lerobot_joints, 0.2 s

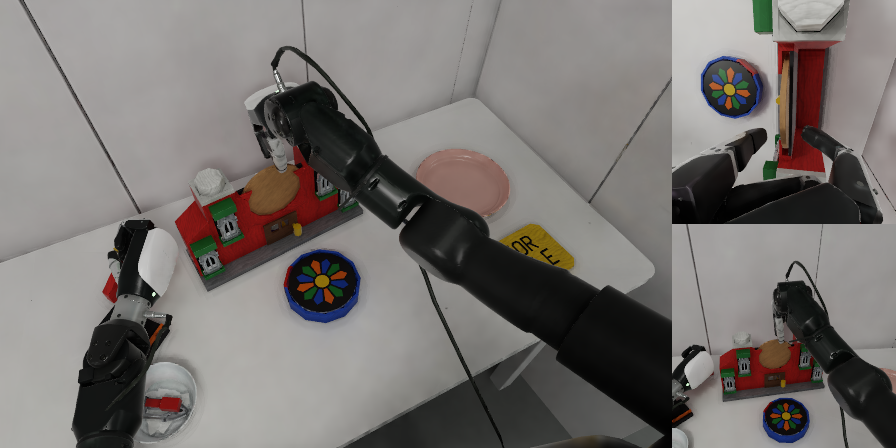R joints -76 4 9 58 -81 23 60, 643 -29 212, -14 2 -99, 99 8 -13, 32, tips -9 122 177, -7 177 178, -9 118 108, -35 125 113, -59 129 105. L joints -38 31 -43 38 119 6 17, 674 257 109, 84 48 -26, 49 -87 0, 25, tips 8 126 180, 8 174 178, 12 122 112, 39 125 116, 64 129 106. Camera 92 140 789, 53 -28 -80, -46 -89 0
{"right_j1.pos": -76.1, "right_j2.pos": 3.8, "right_j3.pos": 9.0, "right_j4.pos": 57.7, "right_j5.pos": -81.0, "right_j6.pos": 23.2, "right_j7.pos": 59.9, "right_grip.pos": 31, "right_thumb_x.pos": -8.5, "right_thumb_y.pos": 122.3, "right_thumb_z.pos": 177.3, "right_index_x.pos": -6.7, "right_index_y.pos": 176.9, "right_index_z.pos": 177.7, "right_middle_x.pos": -8.8, "right_middle_y.pos": 118.3, "right_middle_z.pos": 108.1, "right_ring_x.pos": -34.5, "right_ring_y.pos": 125.3, "right_ring_z.pos": 113.0, "right_little_x.pos": -58.8, "right_little_y.pos": 128.8, "right_little_z.pos": 105.5, "left_j1.pos": -37.7, "left_j2.pos": 31.1, "left_j3.pos": -42.5, "left_j4.pos": 38.1, "left_j5.pos": 118.5, "left_j6.pos": 6.2, "left_j7.pos": 17.0, "left_grip.pos": 24, "left_thumb_x.pos": 7.6, "left_thumb_y.pos": 126.1, "left_thumb_z.pos": 179.9, "left_index_x.pos": 7.6, "left_index_y.pos": 174.2, "left_index_z.pos": 178.2, "left_middle_x.pos": 11.8, "left_middle_y.pos": 121.5, "left_middle_z.pos": 112.1, "left_ring_x.pos": 39.0, "left_ring_y.pos": 125.1, "left_ring_z.pos": 115.5, "left_little_x.pos": 64.0, "left_little_y.pos": 129.0, "left_little_z.pos": 105.7}

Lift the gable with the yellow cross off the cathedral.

{"right_j1.pos": -75.6, "right_j2.pos": 3.7, "right_j3.pos": 9.0, "right_j4.pos": 57.0, "right_j5.pos": -81.0, "right_j6.pos": 23.0, "right_j7.pos": 60.3, "right_grip.pos": 28, "right_thumb_x.pos": -8.6, "right_thumb_y.pos": 122.3, "right_thumb_z.pos": 177.3, "right_index_x.pos": -6.7, "right_index_y.pos": 176.9, "right_index_z.pos": 177.7, "right_middle_x.pos": -8.8, "right_middle_y.pos": 118.3, "right_middle_z.pos": 108.1, "right_ring_x.pos": -34.5, "right_ring_y.pos": 125.3, "right_ring_z.pos": 113.0, "right_little_x.pos": -58.8, "right_little_y.pos": 128.8, "right_little_z.pos": 105.5, "left_j1.pos": -37.7, "left_j2.pos": 31.1, "left_j3.pos": -42.3, "left_j4.pos": 37.5, "left_j5.pos": 118.8, "left_j6.pos": 5.8, "left_j7.pos": 16.6, "left_grip.pos": 5, "left_thumb_x.pos": 7.6, "left_thumb_y.pos": 125.9, "left_thumb_z.pos": 179.9, "left_index_x.pos": 7.6, "left_index_y.pos": 174.0, "left_index_z.pos": 178.2, "left_middle_x.pos": 11.8, "left_middle_y.pos": 121.5, "left_middle_z.pos": 112.0, "left_ring_x.pos": 39.0, "left_ring_y.pos": 125.1, "left_ring_z.pos": 115.5, "left_little_x.pos": 64.0, "left_little_y.pos": 129.0, "left_little_z.pos": 105.7}
